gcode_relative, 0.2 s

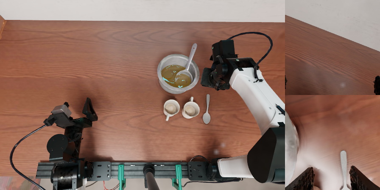R 350 -255 122, 24 -13 -96, -24 -97 7, 42. L 242 270 171, 99 3 -15, 9 -94 34, 95. Camera 65 35 785, 32 -1 -95, 0 -100 1

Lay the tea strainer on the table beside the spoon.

T1 G91 G1 X24.4 Y14.1 Z7.7 A-2.6 B-2.8 C-1.2 S41.9
